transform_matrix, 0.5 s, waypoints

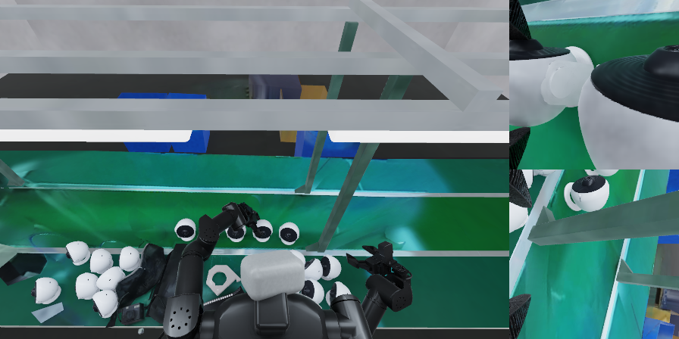R 379 -441 221, 75 32 -58, 38 -93 -2, 92. L 586 -11 71, 8 -50 -86, 99 17 -1, 90. Camera -123 45 1314, 69 -1 -73, -1 -100 1
right matrix: 0.542 0.377 0.751 0.379 0.202 -0.926 0.319 -0.441 0.816 -0.021 -0.578 0.221; gripper: 0.092
left matrix: -0.150 0.985 0.081 0.586 0.851 0.171 -0.497 -0.011 -0.504 -0.006 -0.864 0.071; gripper: 0.090

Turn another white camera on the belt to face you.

right matrix: 0.531 0.383 0.756 0.380 0.214 -0.924 0.318 -0.434 0.820 -0.007 -0.573 0.222
left matrix: -0.153 0.985 0.078 0.585 0.854 0.171 -0.492 -0.008 -0.498 -0.009 -0.867 0.070; gripper: 0.092
